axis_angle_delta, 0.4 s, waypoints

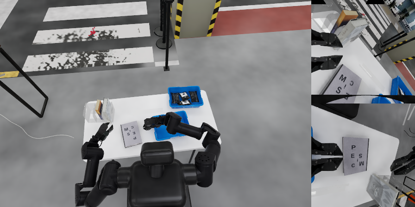R 441 71 173, 13 58 -81, 96 13 25, 6. L 474 359 186, 79 -18 -59, -48 -78 -40, 24. Camera -168 0 1443, 55 -2 -84, -6 -100 -2

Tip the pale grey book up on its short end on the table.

right position: -1.7 0.3 -2.3; rotation: -0.15 -0.99 0.07 6.2; gripper: 0.5
left position: -3.3 -1.4 -2.4; rotation: 0.66 -0.02 -0.75 10.1; gripper: 1.6
